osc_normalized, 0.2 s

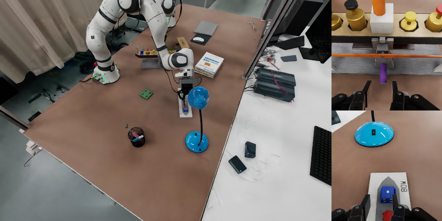R 678 -523 48, 36 -62 -70, -87 -49 -1, 39. L 213 -82 106, 30 -50 -81, -86 -52 0, 36. Camera 856 -1152 849, -28 52 -81, 88 47 -1

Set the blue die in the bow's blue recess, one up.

[-0.024, 0.042, 0.048, 0.000, 0.000, 0.000, 0.13, 0.000, 0.000, 0.000, 0.000, 0.000, 0.000, 0.20]
